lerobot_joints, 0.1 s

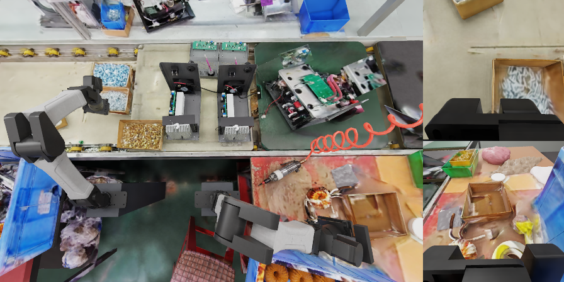R joints -107 91 52 4 -15 -9, -89 -667 163, 1 -84 -55, -100 0 -1, 37. L joints 2 127 86 -40 -30 -83, 433 315 32, 12 50 -86, 99 -6 10, 3. Camera 82 -227 853, 23 0 -97, -1 -100 0
{"right_j1.pos": -107.2, "right_j2.pos": 90.6, "right_j3.pos": 51.9, "right_j4.pos": 4.3, "right_j5.pos": -14.5, "right_j6.pos": -8.9, "right_grip.pos": 50, "left_j1.pos": 2.1, "left_j2.pos": 126.7, "left_j3.pos": 85.6, "left_j4.pos": -39.8, "left_j5.pos": -29.5, "left_j6.pos": -83.3, "left_grip.pos": 4}

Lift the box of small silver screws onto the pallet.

{"right_j1.pos": -107.2, "right_j2.pos": 90.6, "right_j3.pos": 51.9, "right_j4.pos": 4.3, "right_j5.pos": -14.5, "right_j6.pos": -8.9, "right_grip.pos": 50, "left_j1.pos": 2.1, "left_j2.pos": 124.1, "left_j3.pos": 86.0, "left_j4.pos": -42.0, "left_j5.pos": -29.5, "left_j6.pos": -83.4, "left_grip.pos": 0}
